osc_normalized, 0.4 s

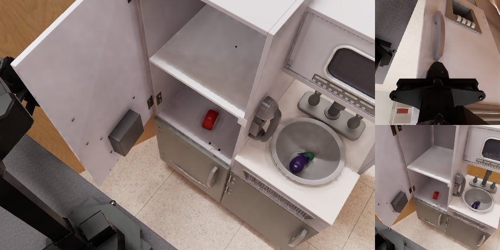R 134 196 331, 32 -50 -80, 84 55 -1, 0. Camera 25 -172 827, 38 29 -88, 61 -80 0

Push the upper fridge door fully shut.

[0.111, -0.544, 0.002, -0.023, -0.017, 0.424, 1.00]
